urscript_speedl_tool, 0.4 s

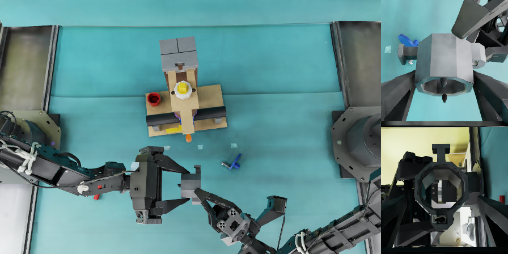R 7 632 24, -71 0 71, -1 100 -2, 67. L -25 630 41, 86 50 -1, -1 0 -100, 50. Camera 784, -2 96 26, 100 2 0

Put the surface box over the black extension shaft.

speedl(in_tool([0.001, 0.000, 0.040, 0.02, 0.01, 0.00]), a=5) # right
rq_move(1) # right
speedl(in_tool([0.000, 0.000, 0.000, 0.00, 0.00, 0.00]), a=5) # left
rq_move(224) # left
